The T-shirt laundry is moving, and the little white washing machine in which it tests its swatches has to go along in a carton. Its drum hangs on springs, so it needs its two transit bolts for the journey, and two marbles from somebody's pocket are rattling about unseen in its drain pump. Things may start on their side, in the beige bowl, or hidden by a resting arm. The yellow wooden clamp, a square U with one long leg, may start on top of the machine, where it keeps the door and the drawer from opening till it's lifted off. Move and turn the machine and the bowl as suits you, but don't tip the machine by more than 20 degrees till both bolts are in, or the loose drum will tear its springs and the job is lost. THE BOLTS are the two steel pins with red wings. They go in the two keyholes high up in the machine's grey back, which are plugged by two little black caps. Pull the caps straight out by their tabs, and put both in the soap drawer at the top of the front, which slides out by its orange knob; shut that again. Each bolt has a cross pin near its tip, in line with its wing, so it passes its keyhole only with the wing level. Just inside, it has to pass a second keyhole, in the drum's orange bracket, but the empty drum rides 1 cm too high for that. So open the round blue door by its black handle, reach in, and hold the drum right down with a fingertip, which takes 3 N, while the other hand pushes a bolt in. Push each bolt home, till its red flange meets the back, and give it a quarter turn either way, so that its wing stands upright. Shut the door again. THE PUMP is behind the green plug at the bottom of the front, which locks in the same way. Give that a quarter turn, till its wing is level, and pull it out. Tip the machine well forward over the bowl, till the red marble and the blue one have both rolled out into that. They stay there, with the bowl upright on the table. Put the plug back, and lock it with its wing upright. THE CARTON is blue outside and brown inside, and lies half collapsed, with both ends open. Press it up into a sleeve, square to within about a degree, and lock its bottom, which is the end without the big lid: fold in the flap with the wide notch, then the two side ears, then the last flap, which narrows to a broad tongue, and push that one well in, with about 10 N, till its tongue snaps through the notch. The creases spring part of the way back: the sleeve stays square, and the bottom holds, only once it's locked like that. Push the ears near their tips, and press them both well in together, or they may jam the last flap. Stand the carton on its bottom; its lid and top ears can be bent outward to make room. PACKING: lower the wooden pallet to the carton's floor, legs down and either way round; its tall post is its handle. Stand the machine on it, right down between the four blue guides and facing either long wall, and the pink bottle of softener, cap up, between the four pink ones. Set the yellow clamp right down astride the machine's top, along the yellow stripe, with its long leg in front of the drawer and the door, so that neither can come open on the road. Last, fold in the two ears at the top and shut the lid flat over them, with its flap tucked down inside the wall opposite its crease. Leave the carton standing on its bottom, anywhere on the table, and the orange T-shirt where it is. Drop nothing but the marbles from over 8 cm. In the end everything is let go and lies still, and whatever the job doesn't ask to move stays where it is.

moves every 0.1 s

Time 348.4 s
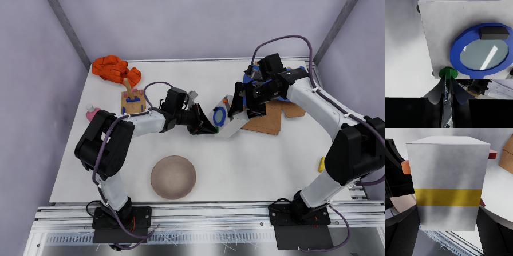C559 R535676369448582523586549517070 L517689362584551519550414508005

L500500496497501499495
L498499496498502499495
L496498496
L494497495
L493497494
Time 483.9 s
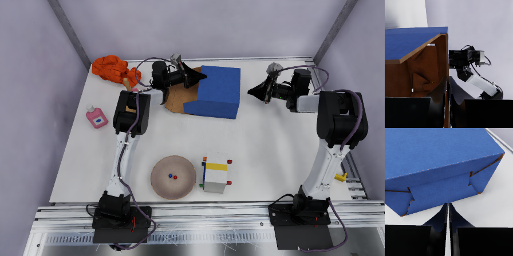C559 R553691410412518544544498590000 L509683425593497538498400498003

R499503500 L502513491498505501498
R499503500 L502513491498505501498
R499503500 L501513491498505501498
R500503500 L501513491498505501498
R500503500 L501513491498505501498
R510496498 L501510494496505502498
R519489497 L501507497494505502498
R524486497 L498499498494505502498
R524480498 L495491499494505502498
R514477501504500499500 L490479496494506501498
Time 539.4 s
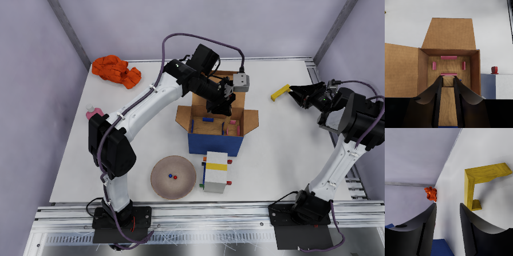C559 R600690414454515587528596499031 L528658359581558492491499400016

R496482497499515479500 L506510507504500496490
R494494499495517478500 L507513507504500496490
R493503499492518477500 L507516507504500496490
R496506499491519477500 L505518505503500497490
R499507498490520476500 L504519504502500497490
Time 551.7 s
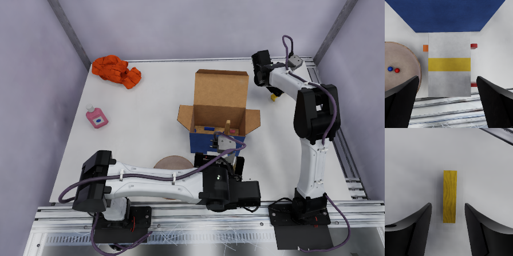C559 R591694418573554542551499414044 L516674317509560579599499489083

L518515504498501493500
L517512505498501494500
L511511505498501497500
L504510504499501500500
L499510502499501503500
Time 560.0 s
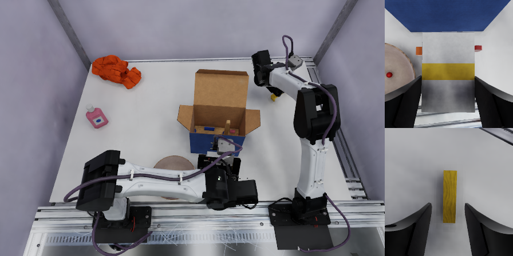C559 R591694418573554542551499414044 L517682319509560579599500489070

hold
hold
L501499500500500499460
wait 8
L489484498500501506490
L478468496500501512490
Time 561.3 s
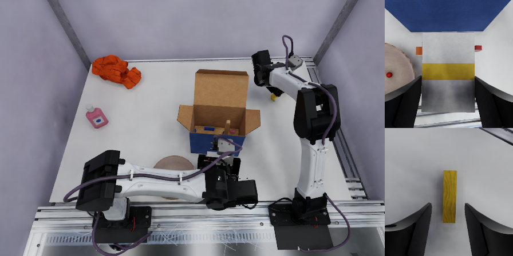C559 R591694418573554542551499414044 L516681319508560579599501489070

L481449497500506513490
L488431499500510511490
L498422503501513505490
L500418506501516504490
L500421507501521505490
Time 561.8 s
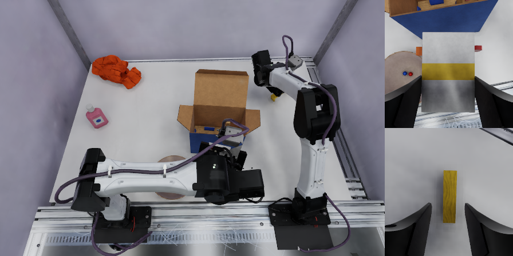C559 R591694418573554542551499414045 L516660318513562577597509476070

L504425507500525506490
L507427514499523499490
L509427519499521493490
L505436526499518489490
L501444529500517488490
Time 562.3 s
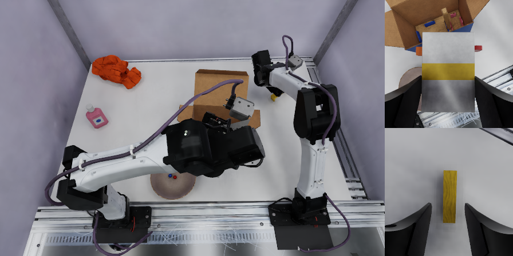C559 R591694418573554542551499414045 L517639324530565570589508455070

L502455529501521489490
L507461528501526490490
L513466527502531490490
L517470526502534489490
L518474525503536489490
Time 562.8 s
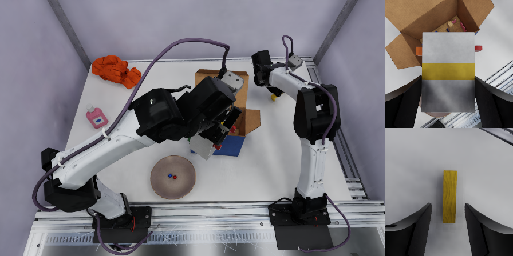C559 R591694418573554542551499414045 L511634336544569558577505436070

L519475524503537488490
L519474524504538487490
L519472524504539486490
L520472525505539486490
L522472526506540486490
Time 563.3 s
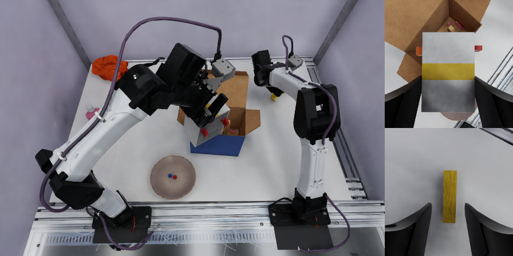C559 R591694418573554542551499414045 L507634347560571538553501415070

L521475524506540486490
L518478521505541487490
L515481517504541487490
L514483514503540487490
L512488503503540487490
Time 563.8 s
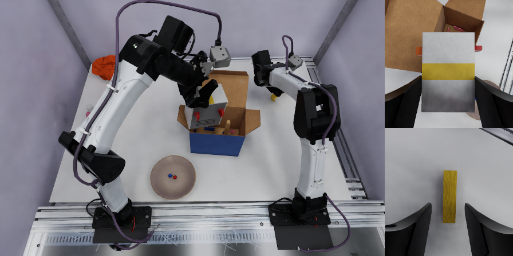C559 R591694418573554542551499414045 L506635359570570515520501402070

L510493492501540487490
L511492490501531487490
L514487493500523486490
L517485498501514485490
L518485502502509485490
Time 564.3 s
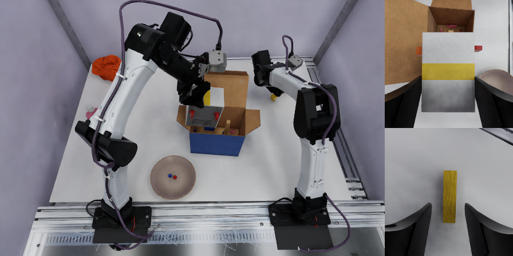C559 R591694418573554542551499414045 L505637360572570498496501400070

L518484502502507485490
L517486499501507486490
L513485497500506487490
L512487494499506487490
L510489493499505488490
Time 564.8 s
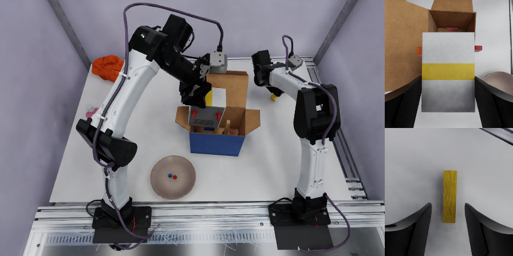C559 R591694418573554542551499414045 L507640361573568496494501400070

L508488491498505489490
L508487492498504490490
L508488493497504490490
L508487493497504490490
L508487493497504490490
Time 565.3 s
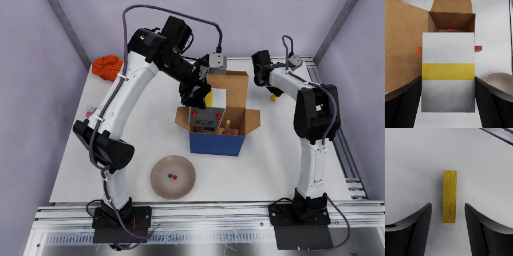C559 R591694418573554542551499414045 L507640361574567497493502400070

L508487493497504491490
L508487493497504491490
L508488493497504491490
L508488493497504491490
L509488493498504492490
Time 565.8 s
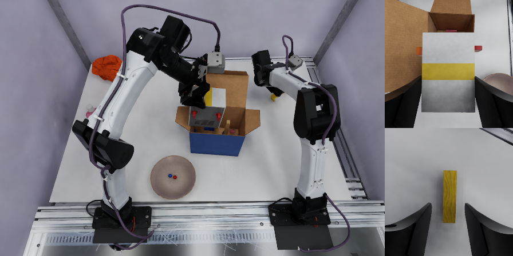C559 R591694418573554542551499414045 L507639361575566496493501400070

L509489493499504493490
L508491494499503494490
L506492496500502495490
L504494498501502497490
L503495500
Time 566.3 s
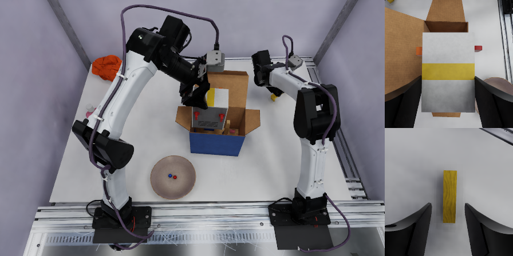C559 R591694418573554542551499414045 L509638359578562492491499400070

L502496501
L501496501
L501497502
L500498502
L500498502
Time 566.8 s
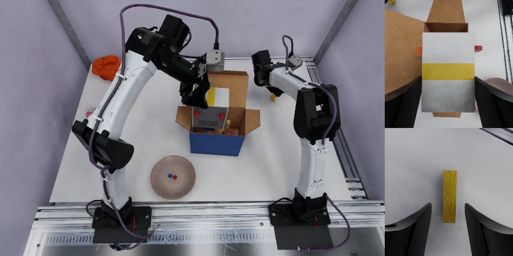C559 R591694418573554542551499414045 L509637359579561492490500400070

hold
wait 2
L500503501
L500503501
L500504502498499499490
L499505503497499498490
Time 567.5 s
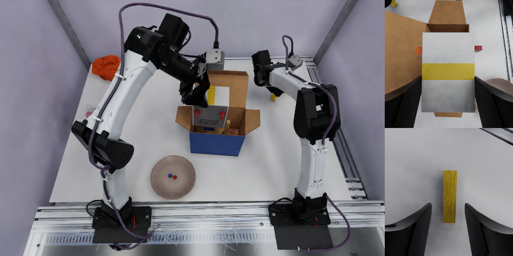C559 R591694418573554542551499414045 L509636360579560493490501401070

L500506502497499499490
L500505500497500499490
L500506501498500498490
L502508504500500498490
L501511503
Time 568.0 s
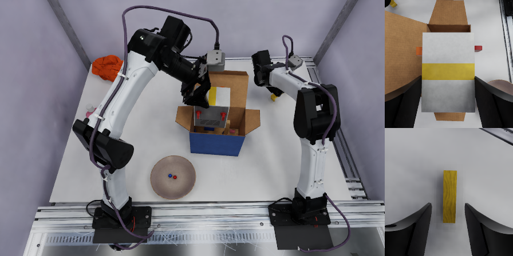C559 R591694418573554542551499414045 L510639361580560492490500401070

L500510502
L498507500
L497505498502499497490
L497504498502499497490
L497504498
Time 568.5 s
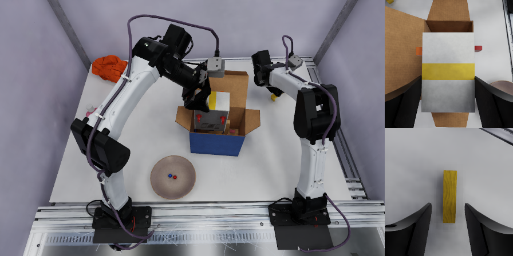C559 R591694418573554542551499414045 L510644361580560492490500401070

L498502499
L497503498500499498490
L496503497499499499490
L495504495498499500490
L495503494
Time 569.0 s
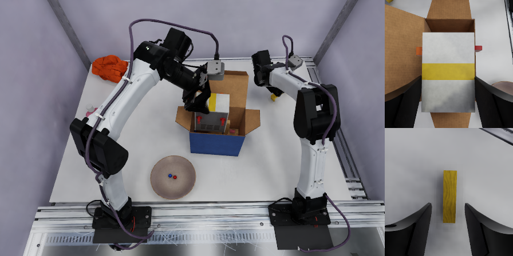C559 R591694418573554542551499414045 L510647361580560492490500401070

L495501494
L495499495
L496497496
L496497496
L496497496
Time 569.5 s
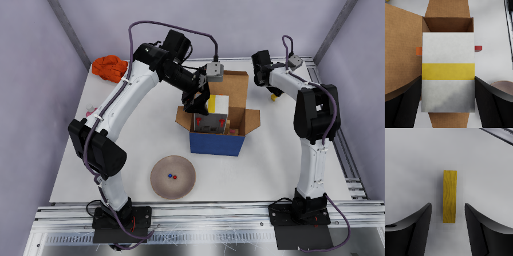C559 R591694418573554542551499414045 L509647360580560492490500401070

L497498497
hold
L500502500
L501503500
L501502500
L501502500
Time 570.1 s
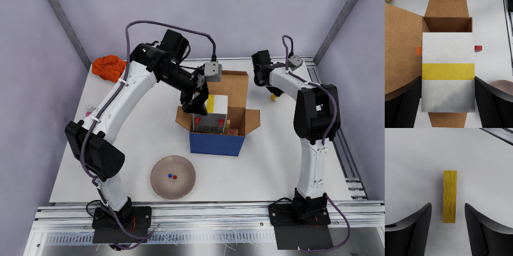C559 R591694418573554542551499414045 L509647360580559492490501400070

L501502500
L501502500
L501502501
L501502501
L501502501
L501505504501500500490
L502507506502500499490
L502512507
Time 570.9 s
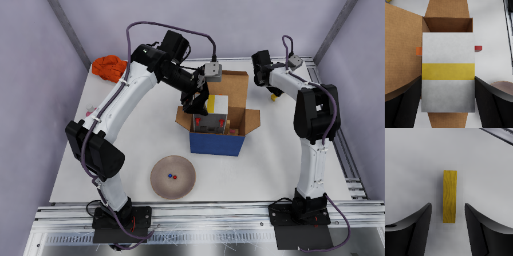C559 R591694418573554542551499414045 L509648360580559492490500400070

L502514506503500499490
L500515504502500499490
L499515501502500499490
L498509501502500500490
L497503501502500499490
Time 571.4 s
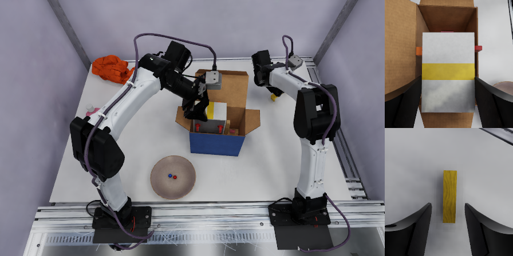C559 R591694418573554542551499414045 L509657361579560490491496401070

L498498504504500499490
L499499506504500498490
L499502506504500498490
L500504506504501498490
L501506505504501498490
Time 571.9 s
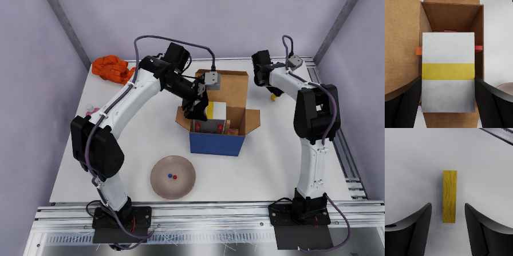C559 R591694418573554542551499414045 L509660362580560492492498400070

L501506504504501499490
L502507503505501498490
L502508504505501498490
L502510504506501498490
L502509504507501498490
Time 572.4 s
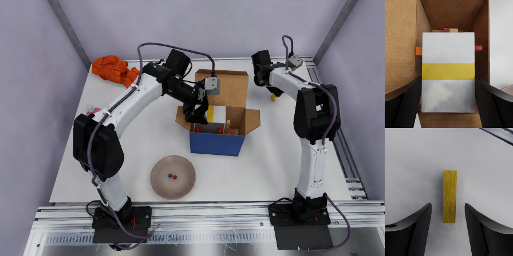C559 R591694418573554542551499414045 L509666363580559491491497400070

L502510502506501498490
L501510500505500499490
L500507498505500499490
L500504498504501499490
L501501498505501499490
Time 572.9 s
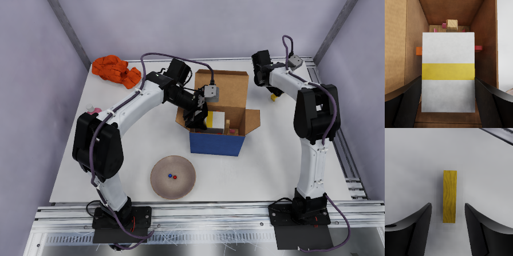C559 R591694418573554542551499414045 L509674362580559491491497400070

L502500499505500499490
L501502499504500500490
L501503500504500500490
L500501501503500500490
L500504499
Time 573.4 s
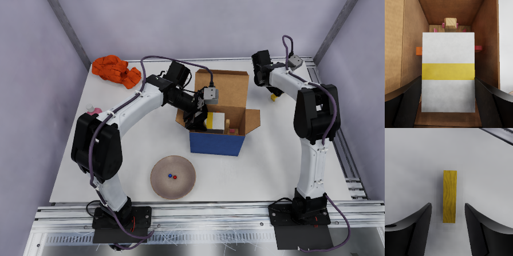C559 R591694418573554542551499414045 L509675362581558492491498400070

L499507499
L500508498502500502490
L500508499
L500508499
L498507500
L498508500
L498508500
L499508500
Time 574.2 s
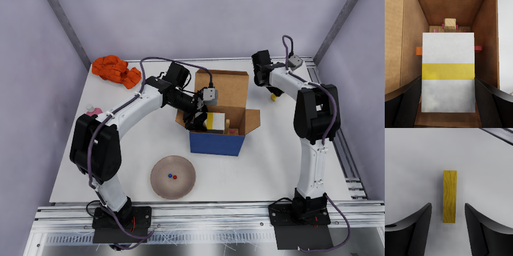C559 R591694418573554542551499414045 L509675362581558492491499400070

L498507500
L498507500
L498507500
L498507500
L498507500
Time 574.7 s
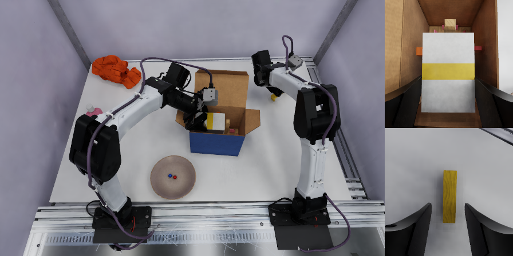C559 R591694418573554542551499414045 L510675361582557493491500400070

L498507501
L498507501
L497506501
L497506501
L498506501500500502514
L497506501
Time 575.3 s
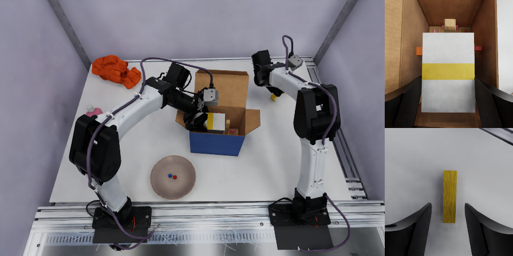C559 R591694418573554542551499414045 L510675361581558493491501400073

L498506501
L498505500498500501495
L498505500498500501495
L498504500
L499503499497500500504
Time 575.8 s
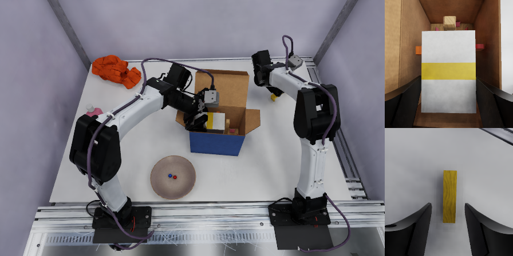C559 R591694418573554542551499414045 L509676362580560494491503400072

L499502498496500500505
L500501497496500500500
L500501497497500500500
L501501497497500500500
L500500497497500500500
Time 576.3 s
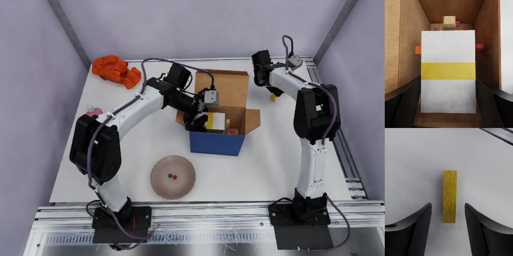C559 R591694418573554542551499414045 L509676362580560494491502400072

L500499498497500499500
L498495495496500500500
L496492493495500501500
L495487491494500501500
L494482490495500501500
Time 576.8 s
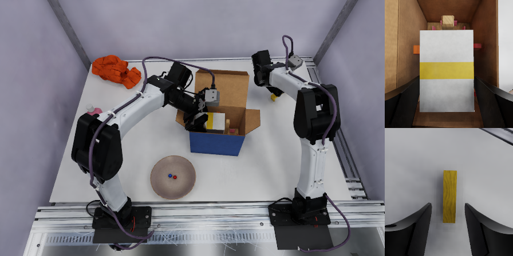C559 R591694418573554542551499414045 L509676361579561491490498400075

L493474490495500501500
L493466490496500501500
L496458495499500499500
L499453498502500497500
L501456501504498495500
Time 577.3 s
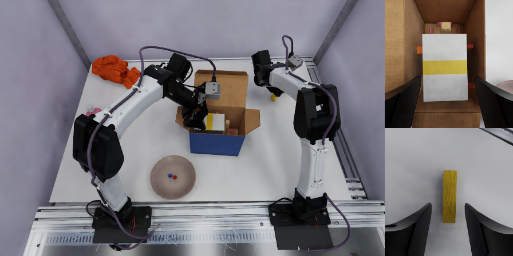C559 R591694418573554542551499414045 L508667360577563489491494401076

L502461504505497494500
L494461505505490495500
L486453506505483494500
L473449509506476494500
L463446511509471494500
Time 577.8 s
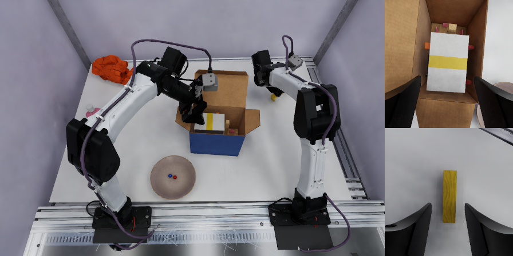C559 R591694418573554542551499414045 L504661361579562499504493400076

L455453511509470494500
L454462513508469495500
L467472512507477495500
L466476513507478496500
L464477513508477496500
